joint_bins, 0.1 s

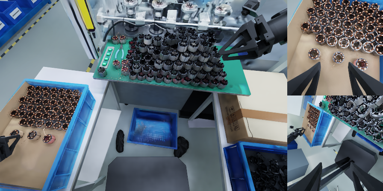R joints -48 60 45 -108 -115 -17 71, 503 -207 460, 2 73 -68, 33 -65 -68, 51. L joints -66 -69 14 102 73 9 2, 316 526 225, 67 6 -74, 8 -100 -1, 52. Torso joints 20. Base. Camera 218 27 717, 50 0 -87, 0 -100 0

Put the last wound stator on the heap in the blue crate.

128 128 128 128 128 128 128 134 128 128 128 129 128 128 128 134 128 128 128 128
